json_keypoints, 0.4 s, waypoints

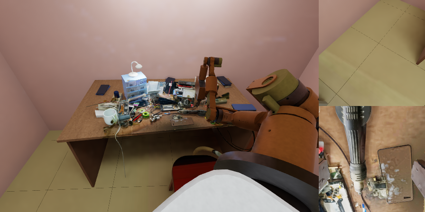R 541 -786 145, 0 0 -100, -72 70 0, 63. L 685 438 27, 79 -3 -61, -3 -100 1, 84. Base. Head -40 38. Camera 58 -36 751, 61 -51 -61, -64 -77 0
{"right": {"points": [541.5, -786.2, 264.7, 571.2, -815.4, 144.7, 511.8, -757.5, 144.6]}, "left": {"points": [589.7, 442.2, 100.3, 683.0, 386.5, 27.6, 686.0, 490.4, 26.2]}, "base": [0.0, 0.0, 0.000], "head": [-0.696, 0.660]}

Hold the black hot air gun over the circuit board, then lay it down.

{"done": true}
